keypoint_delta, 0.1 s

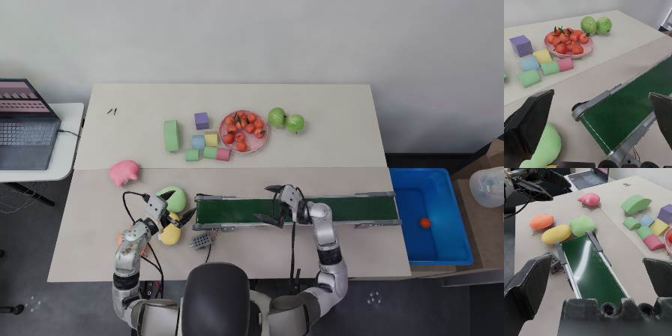R 46 850 265, -90 34 28, 34 12 93, 85. L -191 867 275, 61 33 72, 78 -11 -62, 85. Camera 1066, 2 91 41, 100 -2 0

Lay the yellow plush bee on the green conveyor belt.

L490509474479523523462525496
